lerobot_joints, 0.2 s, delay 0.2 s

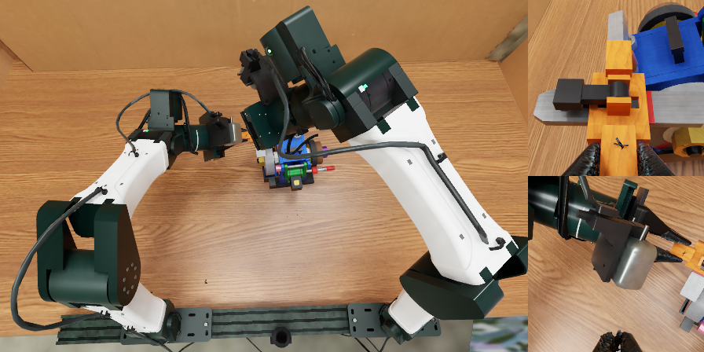R joints 37 108 127 -77 -15 9, 328 48 337, 27 51 -82, 58 -76 -29, 0. L joints -5 105 68 -15 57 70, 407 78 166, 26 -86 -43, -93 -11 -35, 16. Camera 62 39 785, 37 -2 -93, -3 -100 1
{"right_j1.pos": 36.8, "right_j2.pos": 107.6, "right_j3.pos": 127.1, "right_j4.pos": -76.5, "right_j5.pos": -15.5, "right_j6.pos": 8.9, "right_grip.pos": 0, "left_j1.pos": -5.0, "left_j2.pos": 105.3, "left_j3.pos": 67.8, "left_j4.pos": -15.1, "left_j5.pos": 57.3, "left_j6.pos": 69.9, "left_grip.pos": 18}

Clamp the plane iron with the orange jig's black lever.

{"right_j1.pos": 36.8, "right_j2.pos": 107.6, "right_j3.pos": 127.1, "right_j4.pos": -76.5, "right_j5.pos": -15.5, "right_j6.pos": 8.9, "right_grip.pos": 0, "left_j1.pos": -5.1, "left_j2.pos": 105.1, "left_j3.pos": 67.3, "left_j4.pos": -14.4, "left_j5.pos": 57.7, "left_j6.pos": 69.0, "left_grip.pos": 16}
